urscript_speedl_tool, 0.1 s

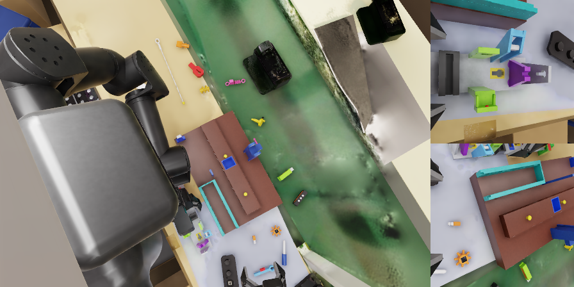R 134 822 -228, -9 81 58, 99 0 15, 83. L -96 936 -83, 23 87 -44, -89 0 -46, 74. Camera 973, 0 98 18, 100 0 0

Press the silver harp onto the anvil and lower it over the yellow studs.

speedl(in_tool([0.000, 0.000, 0.000, 0.00, 0.00, 0.00]), a=5) # right
rq_move(58) # right
speedl(in_tool([-0.006, -0.002, 0.031, 0.00, 0.00, 0.00]), a=5) # left
rq_move(89) # left
